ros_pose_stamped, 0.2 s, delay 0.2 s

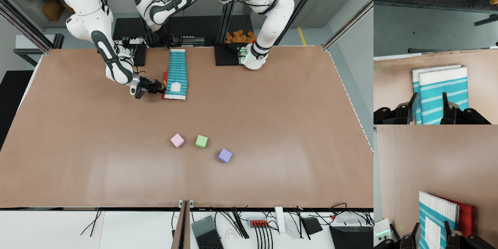R 273 -148 73, 2 82 -57, 2 -57 -82, 40. L -139 -116 63, 1 42 -91, 6 91 42, 40. Camera 824 29 937, -33 -2 -94, 0 100 -2
right_pose: {position: {x: 0.2727, y: -0.1483, z: 0.0732}, orientation: {x: -0.886, y: -0.005, z: -0.016, w: 0.463}}
right_gripper: {position: 0.0395}
left_pose: {position: {x: -0.1385, y: -0.1162, z: 0.0625}, orientation: {x: -0.028, y: -0.976, z: -0.216, w: 0.000}}
left_gripper: {position: 0.0398}

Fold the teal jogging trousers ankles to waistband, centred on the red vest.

right_pose: {position: {x: 0.2729, y: -0.1507, z: 0.0746}, orientation: {x: -0.888, y: -0.005, z: -0.016, w: 0.459}}
right_gripper: {position: 0.0405}
left_pose: {position: {x: -0.1371, y: -0.1169, z: 0.0675}, orientation: {x: -0.027, y: -0.976, z: -0.216, w: 0.000}}
left_gripper: {position: 0.0402}
